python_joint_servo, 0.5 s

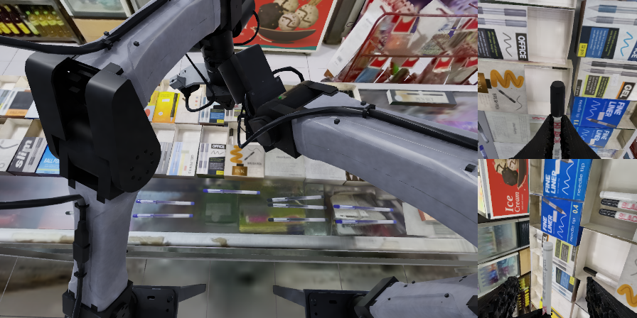R joints 37 96 67 -24 26 116, 385 -36 144, 68 -4 -73, -73 -4 -68, 57. L joints -24 132 128 -84 5 -116, 412 37 131, 0 -9 -100, 100 4 0, 8. Camera 57 7 558, 45 1 -89, 2 -100 0
right.servo_j([0.643, 1.680, 1.166, -0.422, 0.451, 2.029])
right.gripper.move(0.057)
left.servo_j([-0.410, 2.297, 2.231, -1.458, 0.085, -2.030])
left.gripper.move(0.008)

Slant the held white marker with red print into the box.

right.servo_j([0.620, 1.755, 1.166, -0.330, 0.466, 2.017])
right.gripper.move(0.056)
left.servo_j([-0.414, 2.300, 2.235, -1.475, 0.105, -2.034])
left.gripper.move(0.001)
